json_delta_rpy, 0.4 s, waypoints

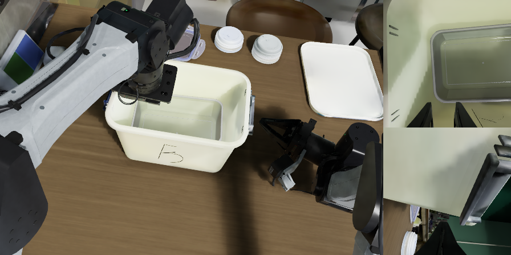R 473 -150 101, 39 92 0, -14 6 99, 0. L 439 103 182, 39 10 -92, 1 -99 -10, 21. Camera 2 -3 719, 57 1 -82, 14 -99 8

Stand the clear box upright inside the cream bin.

{"right": {"position": {"x": 0.0, "y": 0.1, "z": 0.2}, "rotation": {"roll": -0.1, "pitch": 0.0, "yaw": 0.4}}, "left": {"position": {"x": -4.3, "y": 0.5, "z": 26.5}, "rotation": {"roll": -1.2, "pitch": -3.0, "yaw": 0.4}, "grip": 0.23}}
